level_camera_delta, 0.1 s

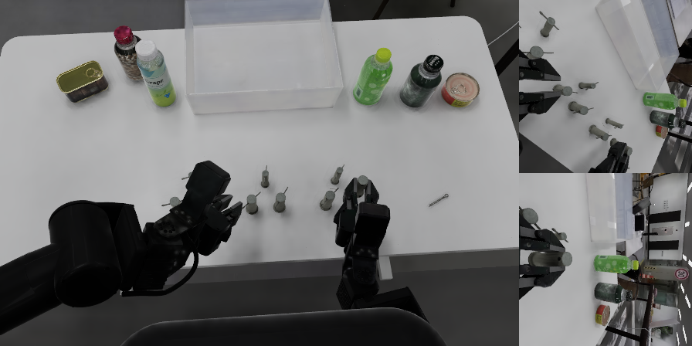R 197 762 278, 17 31 94, 99 -5 -17, 20. L -52 725 229, 43 72 55, 80 -2 -60, 16. Camera 846, 0 93 38, 100 0 0

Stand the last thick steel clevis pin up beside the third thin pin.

R498528488503501504480 L500500500500500500501
